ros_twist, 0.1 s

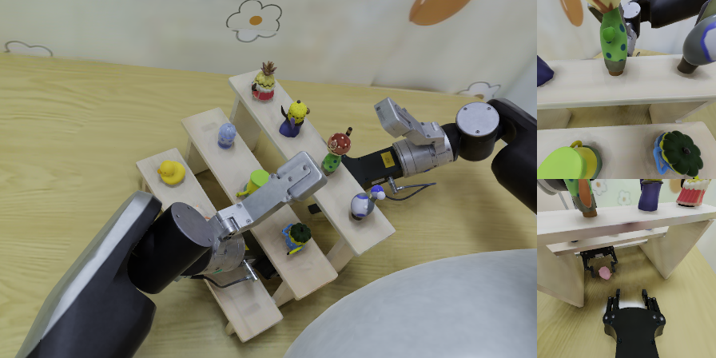R 413 -85 34, -8 87 -48, 100 9 1, 51. L 325 -12 24, 31 -67 -67, -91 -42 0, 50. Camera 4 202 701, 52 -26 -81, -15 -96 22

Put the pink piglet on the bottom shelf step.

right_twist: {linear: {x: 0.000, y: 0.000, z: 0.000}, angular: {x: 0.00, y: 0.00, z: 0.00}}
right_gripper: {position: 0.051}
left_twist: {linear: {x: 0.001, y: -0.010, z: -0.002}, angular: {x: 0.00, y: 0.00, z: 0.00}}
left_gripper: {position: 0.051}
